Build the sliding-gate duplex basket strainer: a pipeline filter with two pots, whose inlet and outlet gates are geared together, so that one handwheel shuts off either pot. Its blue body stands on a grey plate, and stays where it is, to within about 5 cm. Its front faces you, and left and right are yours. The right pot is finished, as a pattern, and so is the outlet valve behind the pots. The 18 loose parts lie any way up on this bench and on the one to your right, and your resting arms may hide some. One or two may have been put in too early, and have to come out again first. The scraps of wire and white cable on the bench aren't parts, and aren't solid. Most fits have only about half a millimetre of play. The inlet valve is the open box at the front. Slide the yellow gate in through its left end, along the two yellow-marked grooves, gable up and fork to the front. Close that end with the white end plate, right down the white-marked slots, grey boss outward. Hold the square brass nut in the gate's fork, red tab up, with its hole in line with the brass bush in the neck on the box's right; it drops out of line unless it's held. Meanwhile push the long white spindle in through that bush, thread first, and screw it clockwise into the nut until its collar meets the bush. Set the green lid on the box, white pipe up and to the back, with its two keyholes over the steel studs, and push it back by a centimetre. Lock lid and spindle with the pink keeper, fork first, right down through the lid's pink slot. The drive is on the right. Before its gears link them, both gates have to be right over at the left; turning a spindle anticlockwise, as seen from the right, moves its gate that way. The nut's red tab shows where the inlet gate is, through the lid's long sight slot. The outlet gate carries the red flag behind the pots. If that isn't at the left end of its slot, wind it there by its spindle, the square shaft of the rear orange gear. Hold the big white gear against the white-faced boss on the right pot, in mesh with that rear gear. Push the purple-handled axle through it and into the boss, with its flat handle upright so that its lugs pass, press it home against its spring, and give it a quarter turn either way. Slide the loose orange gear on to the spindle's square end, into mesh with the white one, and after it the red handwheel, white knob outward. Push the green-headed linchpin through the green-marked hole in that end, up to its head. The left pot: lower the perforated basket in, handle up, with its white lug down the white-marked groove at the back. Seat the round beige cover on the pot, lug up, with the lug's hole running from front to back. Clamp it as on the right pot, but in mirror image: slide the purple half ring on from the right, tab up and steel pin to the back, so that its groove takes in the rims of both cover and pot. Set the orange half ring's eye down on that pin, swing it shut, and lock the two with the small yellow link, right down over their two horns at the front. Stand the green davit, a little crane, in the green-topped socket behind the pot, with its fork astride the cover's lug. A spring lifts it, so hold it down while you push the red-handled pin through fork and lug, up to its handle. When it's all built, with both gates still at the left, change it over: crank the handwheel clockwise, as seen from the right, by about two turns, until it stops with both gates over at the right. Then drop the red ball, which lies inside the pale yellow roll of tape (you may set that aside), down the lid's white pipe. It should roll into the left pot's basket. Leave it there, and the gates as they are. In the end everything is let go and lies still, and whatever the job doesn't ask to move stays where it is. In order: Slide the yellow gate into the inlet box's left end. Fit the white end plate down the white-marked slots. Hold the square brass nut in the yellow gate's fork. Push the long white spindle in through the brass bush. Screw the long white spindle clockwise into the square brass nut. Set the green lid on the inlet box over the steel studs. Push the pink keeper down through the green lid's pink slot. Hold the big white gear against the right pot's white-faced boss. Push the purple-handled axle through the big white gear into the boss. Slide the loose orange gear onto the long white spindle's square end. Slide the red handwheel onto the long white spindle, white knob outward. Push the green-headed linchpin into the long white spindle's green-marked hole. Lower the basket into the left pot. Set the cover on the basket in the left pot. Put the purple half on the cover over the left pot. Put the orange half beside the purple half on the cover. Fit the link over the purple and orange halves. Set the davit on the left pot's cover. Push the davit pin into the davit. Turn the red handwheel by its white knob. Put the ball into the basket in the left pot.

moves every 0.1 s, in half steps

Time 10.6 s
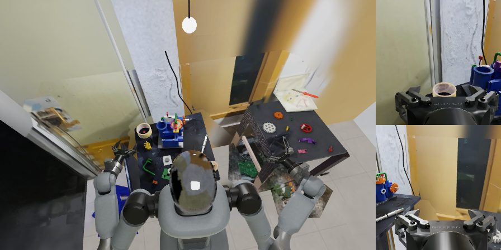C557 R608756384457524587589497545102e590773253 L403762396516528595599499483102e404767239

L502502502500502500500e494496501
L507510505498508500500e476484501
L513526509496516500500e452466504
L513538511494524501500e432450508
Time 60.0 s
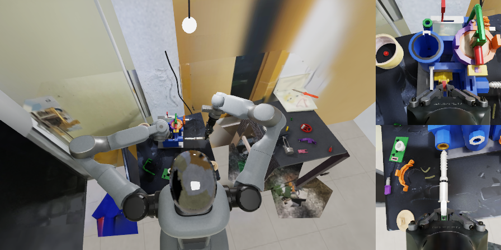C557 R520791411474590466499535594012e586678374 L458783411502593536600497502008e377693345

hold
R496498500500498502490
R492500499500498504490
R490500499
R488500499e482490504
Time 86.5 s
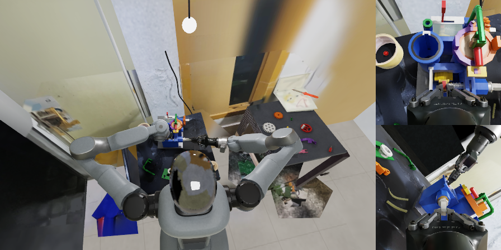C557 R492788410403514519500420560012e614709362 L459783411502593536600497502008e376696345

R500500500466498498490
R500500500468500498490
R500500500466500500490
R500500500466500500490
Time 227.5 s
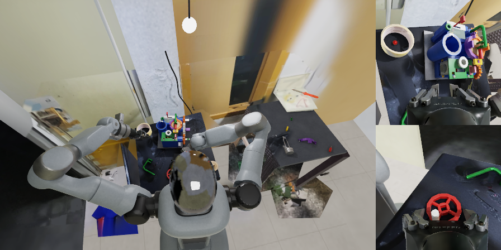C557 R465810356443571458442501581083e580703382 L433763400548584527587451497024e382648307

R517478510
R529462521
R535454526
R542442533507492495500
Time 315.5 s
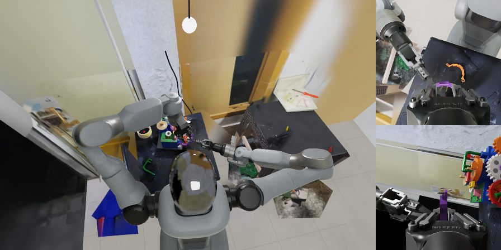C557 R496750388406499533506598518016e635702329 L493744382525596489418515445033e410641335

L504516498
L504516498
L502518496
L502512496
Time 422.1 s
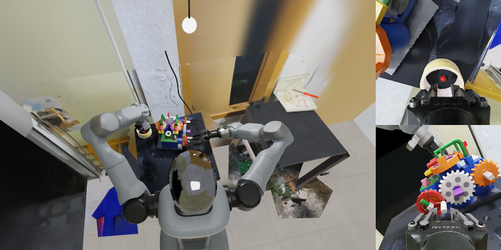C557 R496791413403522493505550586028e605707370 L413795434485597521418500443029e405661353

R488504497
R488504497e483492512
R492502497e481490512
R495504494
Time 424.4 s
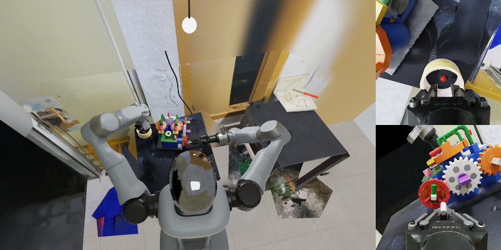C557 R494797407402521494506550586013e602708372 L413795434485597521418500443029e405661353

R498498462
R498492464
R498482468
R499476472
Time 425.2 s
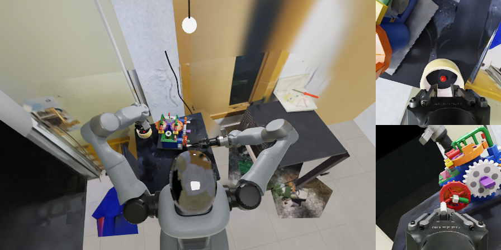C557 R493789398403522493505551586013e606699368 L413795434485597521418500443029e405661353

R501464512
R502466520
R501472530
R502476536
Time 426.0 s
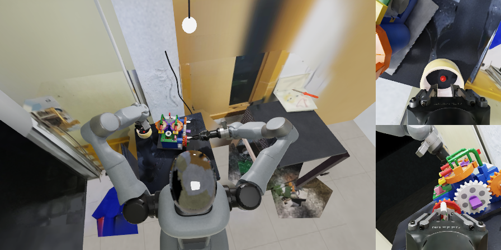C557 R494781409402521494505550586013e605697369 L413795434485597521418500443029e405661353

R502524532
R501528526
R500534518
R499536510
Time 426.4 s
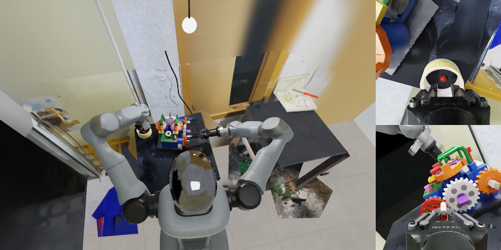C557 R494787413403522494506550586013e602701372 L413795434485597521418500443029e405661353

R500538502
R499536494
R498532486
R498530480
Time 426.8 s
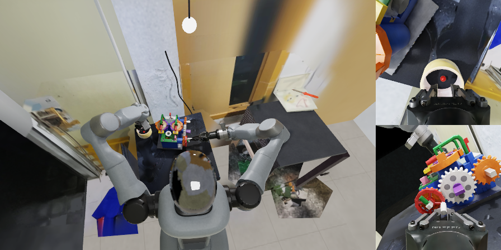C557 R494793413403521494506550586013e600705373 L413795434485597521418500443029e405661353

R499526474
R498522468
R498510466e498490502
R498504464e500484500
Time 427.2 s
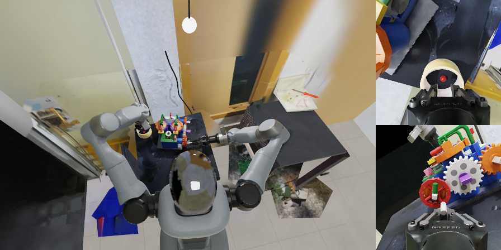C557 R494797407402521494506550586013e600706373 L413795434485597521418500443029e405661353

R498496464
R498488466
R498478468
R499472472
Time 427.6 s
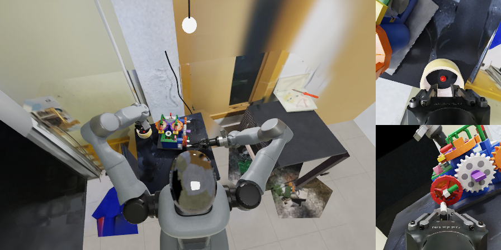C557 R493794400403522494506550586013e603702371 L413795434485597521418500443029e405661353

R500468482
R501464488
R500464500
R501464506
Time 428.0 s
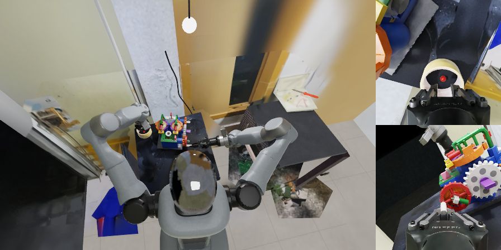C557 R493788398403522493505551586013e605697369 L413795434485597521418500443029e405661353

R502466516
R503466524
R502474532
R502478538
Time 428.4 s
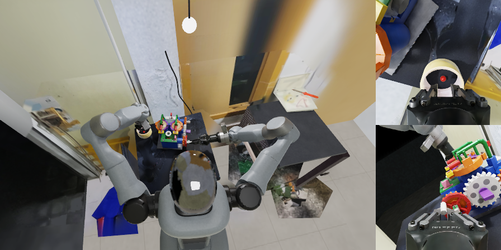C557 R493782401403521493505551586013e605694368 L413795434485597521418500443029e405661353

R503490542
R503496546
R503510542
R502518536
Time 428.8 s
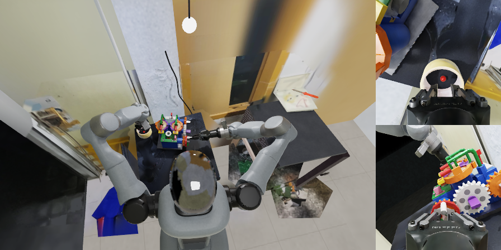C557 R494781408402521494505550586013e603695370 L413795434485597521418500443029e405661353

R501526530
R501530524
R499520512
R500520504
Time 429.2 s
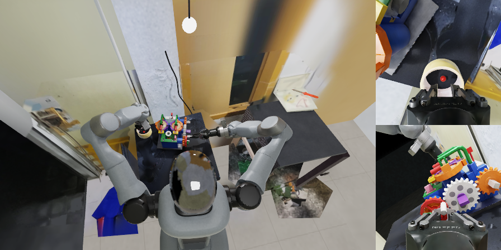C557 R494786413403522494506550586013e600700372 L413795434485597521418500443029e405661353

R500522502
R500524502
R500514500
R500510498
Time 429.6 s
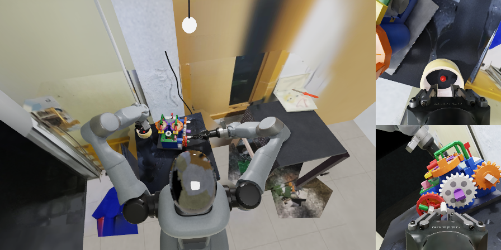C557 R494790414403522494506550586013e599702373 L413795434485597521418500443029e405661353

R500510498
R500512496
R500510496
R500510496
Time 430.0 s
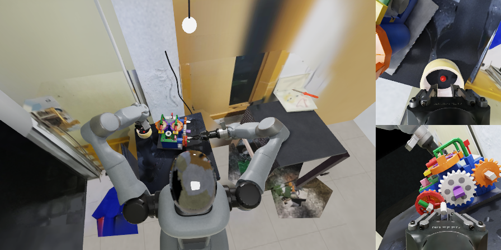C557 R494792413403521494506551586013e599704374 L413795434485597521418500443029e405661353

R500512496
R500510498
R500504500
hold
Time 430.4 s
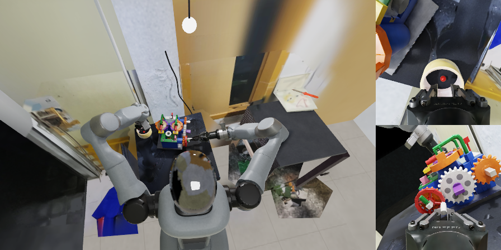C557 R494793413403522494506551586013e599704374 L413795434485597521418500443029e405661353

hold
hold
R500504498
R500508496
R499510494
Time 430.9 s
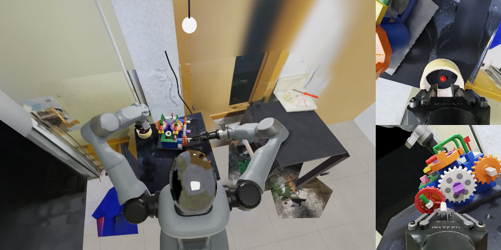C557 R494794412403521494505550586013e599705374 L413795434485597521418500443029e405661353

R499510492
R501510492
R501510492
R501508492e491494505
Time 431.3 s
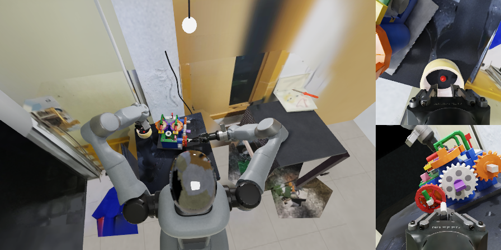C557 R494795411402521494505550586013e598705374 L413795434485597521418500443029e405661353

R501508490e491494505
R501508490
R499506492
R499506492
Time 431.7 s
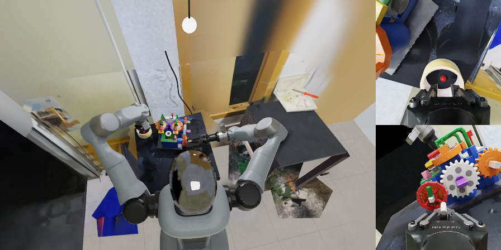C557 R494796409403521493505550586013e598705375 L413795434485597521418500443029e405661353

R501506492
R501506490
R501506490
R501504490
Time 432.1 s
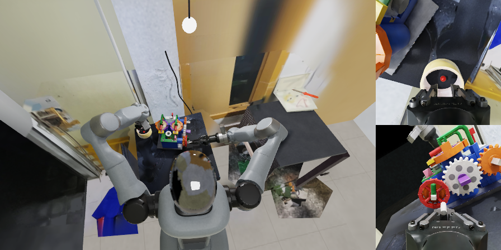C557 R494797407403521493505550586013e598705374 L413795434485597521418500443029e405661353

R501504490
R501504490
R501502492
R501502490
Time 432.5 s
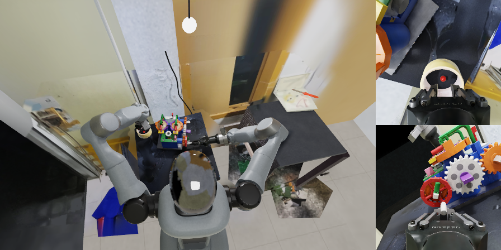C557 R494797406402521494505550586013e598705374 L413795434485597521418500443029e405661353

R501502488
R501502488
R500500484
R500498482
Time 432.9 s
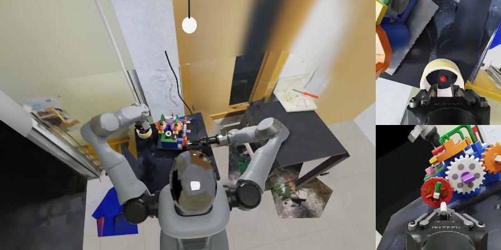C557 R494797405403522495507550586013e599704374 L413795434485597521418500443029e405661353

R500498480
R500500500500500500490
hold
hold
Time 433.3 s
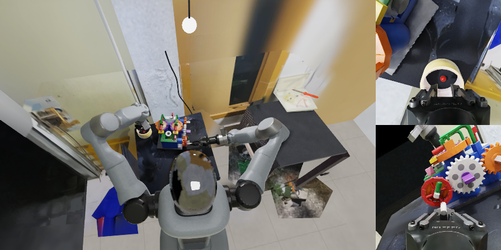C557 R494797405403522495507550587013e599704374 L413795434485597521418500443029e405661353

hold
hold
R500500498500500500517
R500500498500500500517
R500500498500500500513
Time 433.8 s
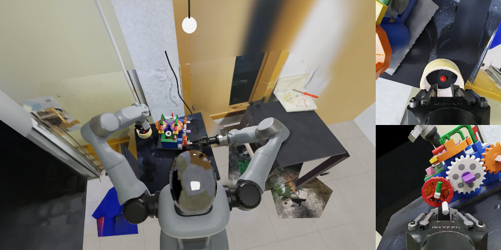C557 R494797405403522495507550586026e599704374 L413795434485597521418500443029e405661353

hold
hold
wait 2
R514496500
R529494503
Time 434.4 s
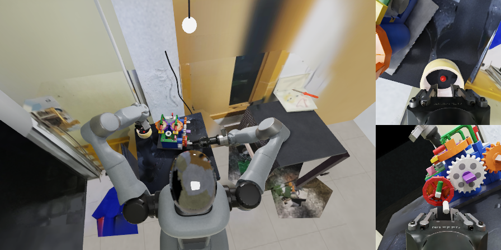C557 R495796405403522495507550586028e600703373 L413795434485597521418500443029e405661353

R535492504
R535492506
R516468518499496494500
R500444532499492490500
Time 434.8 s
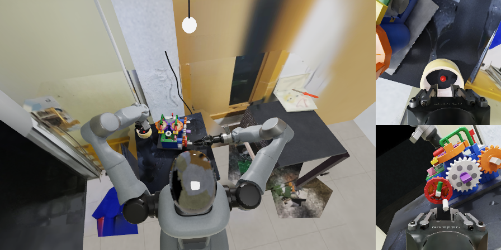C557 R500795405403524494507551586028e602701371 L413795434485597521418500443029e405661353

R485422542501490490473
R485422542501488490473
R481446530501492494483
R482472520502498496500
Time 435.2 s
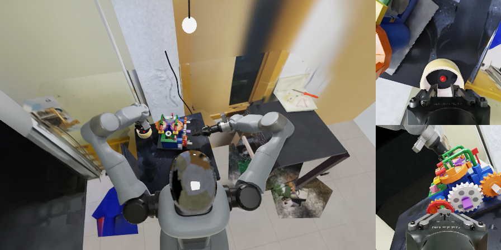C557 R497781413406530487504551586000e598690372 L413795434485597521418500443029e405661353

R487492506
R487492506500498498500
R490494503
R490494503
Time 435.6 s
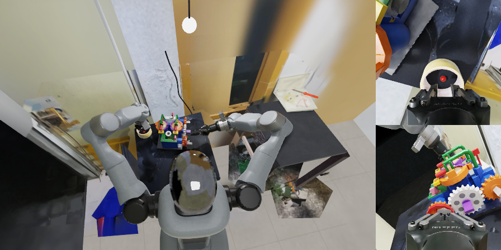C557 R495780413406532486504551586000e596689373 L413795434485597521418500443029e405661353

R490498501
R488500499
R486502500
R490502499
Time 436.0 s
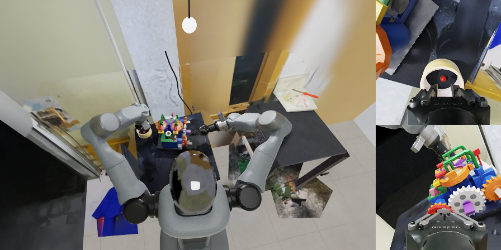C557 R493780413406532486504551586000e596689373 L413795434485597521418500443029e405661353

R496500500e506508499
Re508506497
hold
hold
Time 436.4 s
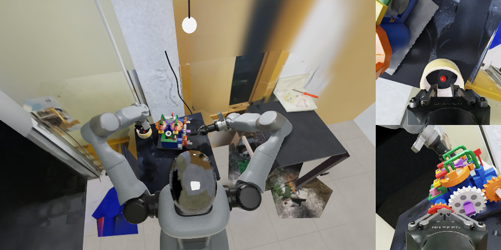C557 R493780413406532485504551586000e596689373 L413795434485597521418500443029e405661353

hold
R496502500
R494506497
R491506495
R489506493
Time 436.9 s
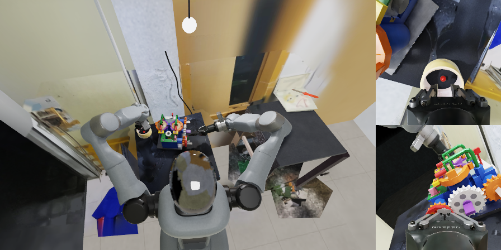C557 R492781413406532486504551586000e596690373 L413795434485597521418500443029e405661353

R489506493
R489506493
R493504493
R495502494
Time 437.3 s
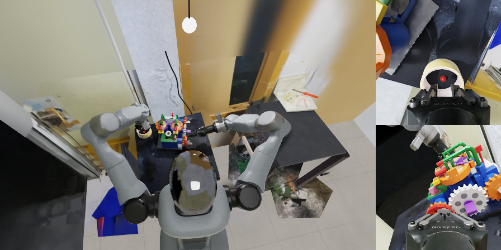C557 R491782412406532486504551586000e595691374 L413795434485597521418500443029e405661353

R497504494
R497506494
R499506492
R499504492
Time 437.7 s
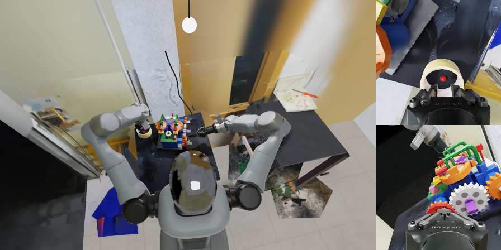C557 R490783411406531486504551586000e595691374 L413795434485597521418500443029e405661353

R499504494
R499506494
R499506494
R501506494
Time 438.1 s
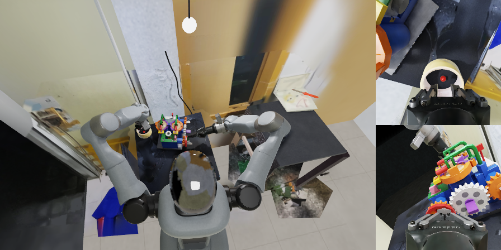C557 R490783411406531486504551586000e595691374 L413795434485597521418500443029e405661353

R501504494
R501504494
R501504494
R501504494
R501504494
R501504494
R500500500
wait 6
L495528507
L491556513
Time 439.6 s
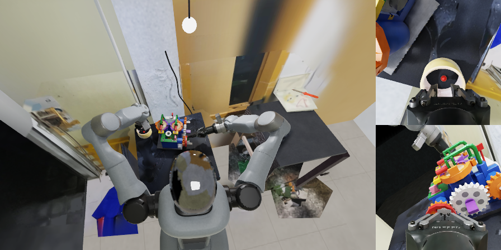C557 R490783411406531486504551586000e595691374 L413797435485596522418500443029e405662354

L491560509
L491544509
L493526509
L496518504
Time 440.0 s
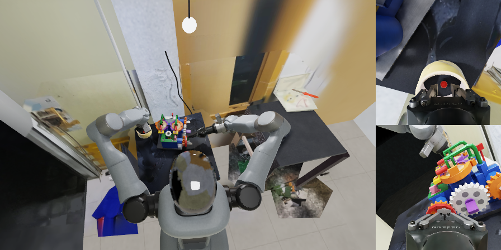C557 R490783411406531486504551586000e595691374 L411807437485597521418500443029e406669359

L496510504
L498508502
L498506500
L500506500
